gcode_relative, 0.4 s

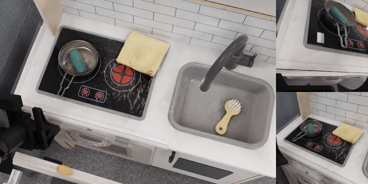R 228 114 -22, 74 -25 -63, 0 -93 36, 59. Camera 97 -156 841, 31 9 -95, 27 -96 0

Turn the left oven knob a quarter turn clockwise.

G91 G1 X5.5 Y0.6 Z-12.6 A-2.9 B-1.8 C0.4 S60.0
